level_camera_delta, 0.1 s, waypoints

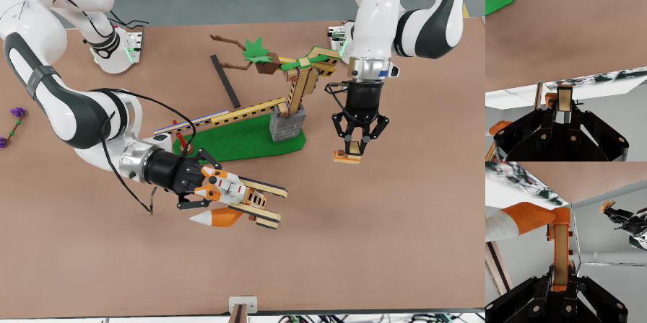R -38 562 143, 93 -8 -35, 33 -17 93, 31. L 277 697 287, -3 66 -75, 98 -12 -14, 31. Camera 1046, -2 94 34, 100 2 0

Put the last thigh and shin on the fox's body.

R512524505521503489469 L450470478494513496469
